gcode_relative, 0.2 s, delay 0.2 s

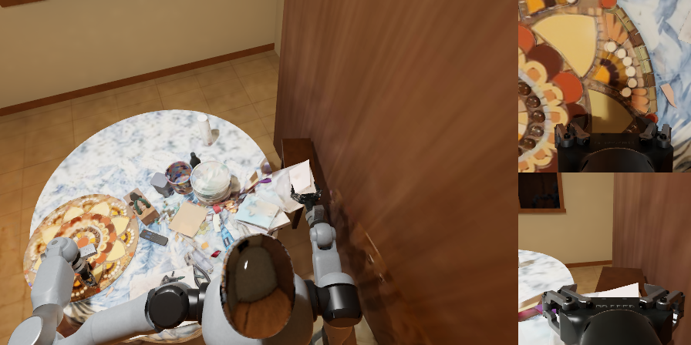R 548 -226 166, 96 12 -24, 12 -99 0, 102. L 178 710 18, -6 8 -99, -85 -53 1, 80. Camera -99 4 1314, 52 -2 -85, -3 -100 1

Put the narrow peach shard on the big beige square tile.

T2 G91 G1 X-0.8 Y-0.3 Z4.7 A-0.1 B0.1 C0.1 S80.4
